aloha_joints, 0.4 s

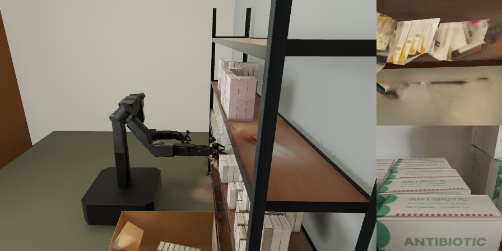R joints -47 15 2 -45 -12 4 2, 851 -364 87, 99 -11 1, -11 -99 0, 94. L joints 5 -8 1 86 0 1 -35, 599 277 -138, 83 11 -55, 4 -99 -13, 99. Torso joints 180. Base. Camera 620 -1938 854, -2 94 -34, 100 2 0
[0.082, -0.138, 0.018, 1.506, 0.000, 0.011, -0.609, 0.99, -0.827, 0.270, 0.033, -0.779, -0.207, 0.063, 0.036, 0.94, 0.180, 0.000, 0.000, 0.000]

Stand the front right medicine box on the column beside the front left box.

[0.082, -0.138, 0.018, 1.506, 0.000, 0.011, -0.609, 0.99, -0.830, 0.270, 0.035, -0.770, -0.207, 0.071, 0.030, 0.89, 0.180, 0.000, 0.000, 0.000]
